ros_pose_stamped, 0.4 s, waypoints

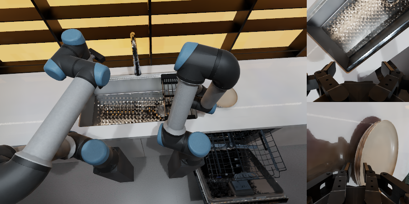R 372 -444 30, 2 -71 -70, -1 -70 71, 24. L 334 256 316, -1 3 -100, -65 -76 -1, 85. Camera -197 -16 1027, 48 -3 -87, -7 -100 0
right_pose: {position: {x: 0.3718, y: -0.4439, z: 0.0301}, orientation: {x: 0.923, y: -0.003, z: 0.010, w: 0.384}}
right_gripper: {position: 0.0240}
left_pose: {position: {x: 0.3336, y: 0.2562, z: 0.3161}, orientation: {x: -0.939, y: 0.344, z: 0.008, w: 0.011}}
left_gripper: {position: 0.0849}

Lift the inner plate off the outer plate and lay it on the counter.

right_pose: {position: {x: 0.3728, y: -0.4375, z: 0.0425}, orientation: {x: 0.955, y: 0.001, z: 0.001, w: 0.298}}
